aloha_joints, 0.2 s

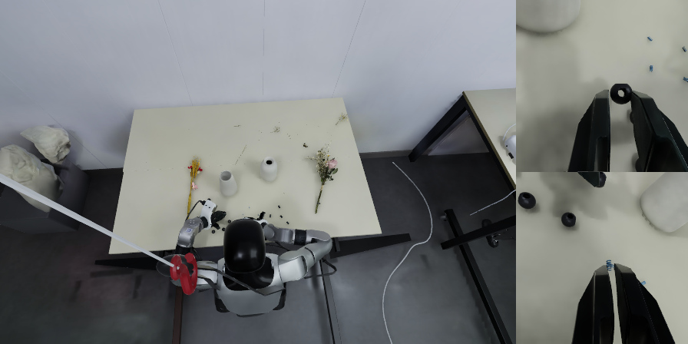R joints -43 -52 61 -41 34 42 -17, 239 7 52, 56 64 -53, 83 -39 41, 2. L joints -18 40 4 -27 -39 66 -29, 275 106 49, 49 -64 -60, -63 -73 27, 14. Camera -106 -25 1160, 46 -3 -89, -7 -100 0
[-0.322, 0.705, 0.072, -0.463, -0.682, 1.150, -0.511, 0.18, -0.745, -0.903, 1.060, -0.719, 0.596, 0.738, -0.303, 0.03]

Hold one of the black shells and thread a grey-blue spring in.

[-0.261, 0.607, 0.129, -0.463, -0.746, 1.039, -0.585, 0.00, -0.858, -1.092, 1.159, -0.620, 0.277, 0.346, -0.030, 0.00]
